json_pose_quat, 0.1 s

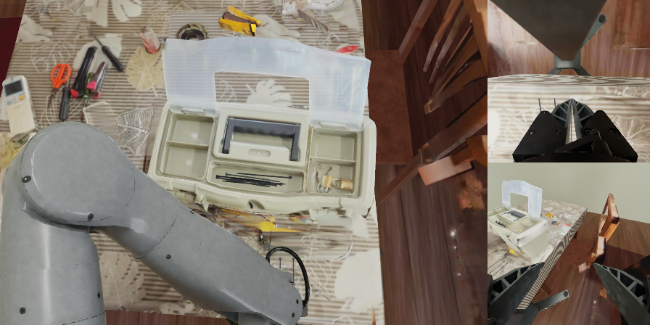R 256 -395 266, 77 31 -56, 39 -92 3, 78. L 163 22 15, 1 0 -100, 0 100 0, 2. Camera 161 10 859, 33 7 -94, 2 -100 -6
{"right": {"position": [0.256, -0.395, 0.266], "rotation": [0.083, -0.864, -0.182, -0.462], "gripper": 0.078}, "left": {"position": [0.163, 0.022, 0.015], "rotation": [0.003, -0.001, 1.000, 0.001], "gripper": 0.002}}

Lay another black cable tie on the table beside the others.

{"left": {"gripper": 0.041}}
